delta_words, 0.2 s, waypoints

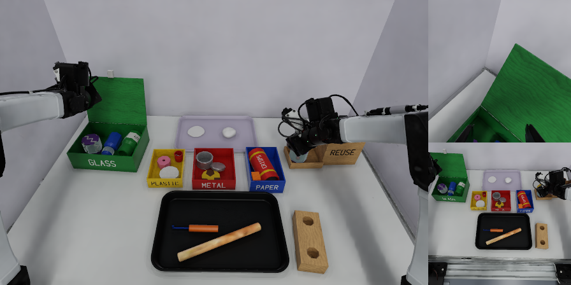R 281 581 679, -10 72 68, -82 33 -47, 60. L -413 453 736, -36 43 83, 83 -26 50, 47. Camera 677, 1 66 75, 100 -1 0

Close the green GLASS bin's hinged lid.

R right 6 down 17 away 3 tipaway 1 cw 3 tipright 1 close 41 L right 13 up 43 away 12 tipaway 18 cw 11 tipleft 10 close 1
